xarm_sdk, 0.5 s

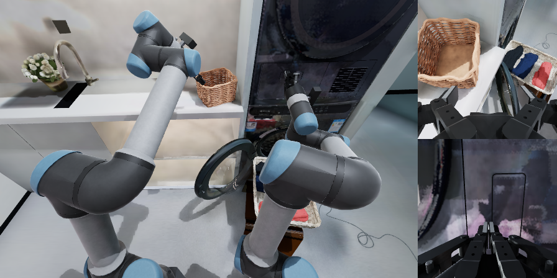R 695 -327 298, 98 0 18, 18 0 -98, 1. L 652 66 322, 26 -52 -81, -90 -44 0, 85. Camera -90 12 723, 69 2 -72, 0 -100 -3
right.set_servo_cartesian([695.1, -326.7, 298.0, -79.7, 0.2, -89.9])
right.set_gripper_position(13)
left.set_servo_cartesian([651.9, 65.9, 321.9, -179.9, -35.8, -63.9])
left.set_gripper_position(849)

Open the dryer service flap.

right.set_servo_cartesian([701.1, -325.8, 298.2, -79.8, 0.3, -89.9])
right.set_gripper_position(2)
left.set_servo_cartesian([651.7, 66.0, 322.0, -180.0, -35.7, -63.8])
left.set_gripper_position(850)
